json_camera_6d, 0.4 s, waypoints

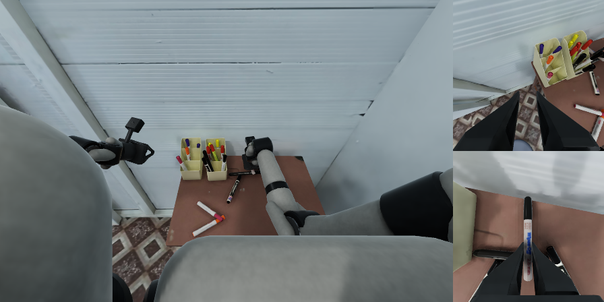R 115 68 813, -7 33 94, 98 -13 12, 14. L -292 2 643, 25 2 97, 94 25 -25, 29. Base. Camera 665, 0 -70 -72
{"right": {"position": [0.115, 0.068, 0.813], "rotation": [-0.164, -0.934, 0.317, 0.984, -0.134, 0.116], "gripper": 0.014}, "left": {"position": [-0.292, 0.002, 0.643], "rotation": [0.247, -0.968, -0.047, 0.936, 0.250, -0.248], "gripper": 0.029}, "base": [0.000, 0.000, 0.000]}

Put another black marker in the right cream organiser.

{"right": {"position": [0.125, 0.054, 0.770], "rotation": [-0.301, -0.924, 0.236, 0.940, -0.245, 0.239], "gripper": 0.000}, "left": {"position": [-0.293, 0.003, 0.643], "rotation": [0.248, -0.968, -0.046, 0.936, 0.252, -0.247], "gripper": 0.030}, "base": [0.000, 0.000, -0.001]}
